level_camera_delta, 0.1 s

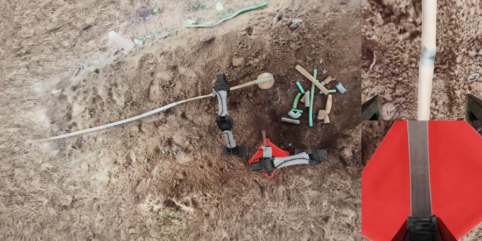R -23 1684 -49, -3 99 14, 100 2 6, 21. L -297 1765 484, 0 98 19, -22 -18 96, 75. Camera 1916, -36 92 14, 93 36 0

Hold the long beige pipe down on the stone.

R505503482512497501479 L496470500508502500501
